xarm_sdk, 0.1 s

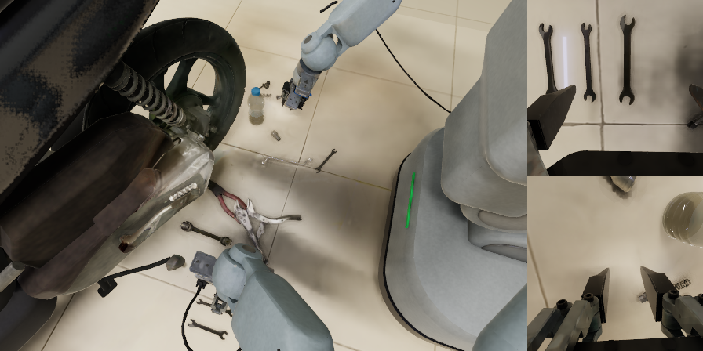R 447 -312 74, 27 -8 -96, 96 4 26, 32. L 432 328 92, 21 0 -98, 1 -100 0, 101. Camera 297 408 956, 14 -43 -89, -95 -31 0
right.set_servo_cartesian([446.7, -311.5, 74.4, 164.7, 5.0, 91.1])
right.set_gripper_position(266)
left.set_servo_cartesian([432.1, 327.9, 92.1, -180.0, -12.0, 0.4])
left.set_gripper_position(846)

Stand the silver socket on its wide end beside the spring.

right.set_servo_cartesian([440.0, -284.4, 74.5, 165.7, 11.7, 103.2])
right.set_gripper_position(271)
left.set_servo_cartesian([432.2, 327.9, 92.1, -180.0, -12.0, 0.4])
left.set_gripper_position(850)
